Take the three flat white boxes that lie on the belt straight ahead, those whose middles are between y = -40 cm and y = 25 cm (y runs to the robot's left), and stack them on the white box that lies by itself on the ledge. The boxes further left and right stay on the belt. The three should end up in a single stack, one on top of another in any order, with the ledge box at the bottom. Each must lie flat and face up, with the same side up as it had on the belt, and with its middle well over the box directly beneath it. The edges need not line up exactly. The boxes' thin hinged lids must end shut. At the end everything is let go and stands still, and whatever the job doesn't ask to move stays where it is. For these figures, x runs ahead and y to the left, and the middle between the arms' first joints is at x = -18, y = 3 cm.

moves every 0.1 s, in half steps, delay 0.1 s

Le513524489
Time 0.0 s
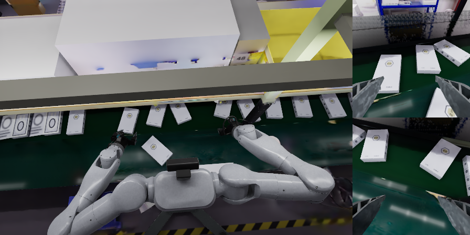C566 R568767356482584551594500534082e621681265 L423766348517558580598498481082e391703225

Le525550479
Le533562476
L500496504e537562480
L500496504e539562482
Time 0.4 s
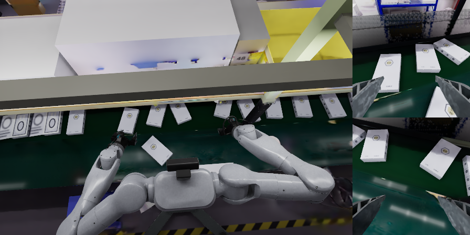C566 R568767356482584551594500534082e621681265 L423766348517559579598499480082e396711222

L498496504e543562486
Le551570487
Le557576491
L504502500e562578495
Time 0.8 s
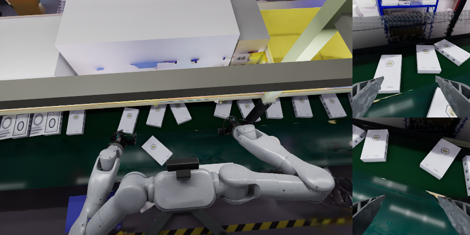C566 R568767356482584551594500534082e621681265 L422766348517558580598499480082e403721220

L504502500e566578500
L504500502e568578506
L504500502e572576510
Le573572514
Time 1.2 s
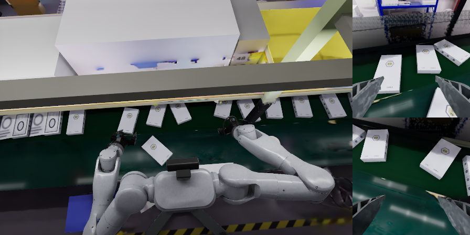C566 R568767356482584551594500534082e621681265 L422766348517558580598499480082e412732219

L504502500e577570518
Le571562520
hold
hold
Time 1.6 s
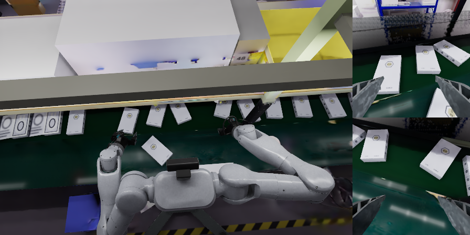C566 R568767356482584551594500534082e621681265 L423765349517557580598498481082e421741221

L500506498
hold
hold
hold
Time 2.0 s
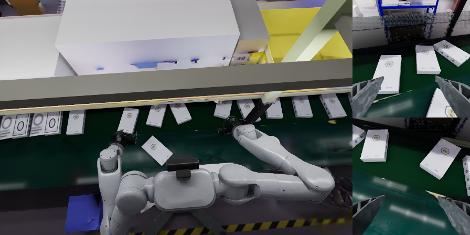C566 R568767356482584551594500534082e621681265 L423766349517558580598498481082e424743222

hold
hold
hold
hold
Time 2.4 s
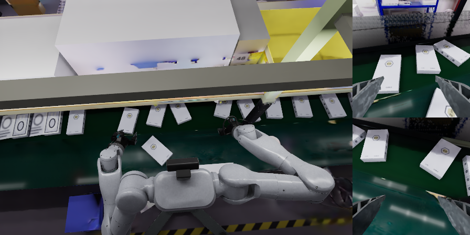C566 R568767356482584551594500534082e621681265 L423766349517558580598498481082e424744222

R477508509502494498460 L503508512502508506460
R457516518502486496460 L507514524503518512460
R422526528504478496460 L516526541505530518460
R402532539506472494460 L519534553509536523460
